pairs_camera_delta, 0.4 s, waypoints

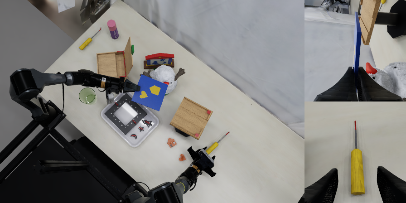R 270 249 1185, 61 -39 69, 66 73 -17, 50. L -68 -56 1089, 97 20 13, -17 24 96, 4. Camera 1273, 0 -24 -97

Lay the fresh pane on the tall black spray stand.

R: position x=+0 y=+0 z=+0 rotation rx=-0.1 ry=+0.0 rz=+0.0 grip=-1 | L: position x=+49 y=+35 z=-6 rotation rx=-1.8 ry=+5.0 rz=+3.5 grip=-4
